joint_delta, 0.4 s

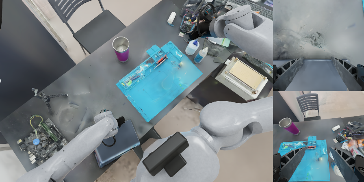R joints -42 30 32 -114 109 43 2, 358 -461 271, 58 4 -81, -2 -100 -7, 63. L joints 18 -44 18 -123 -142 20 69, 255 97 14, 5 -2 -100, -24 -97 0, 78. Camera 138 30 953, 21 -16 -97, -61 -79 0

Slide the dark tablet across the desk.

R500500500500500500500501 L505405485542456478533499
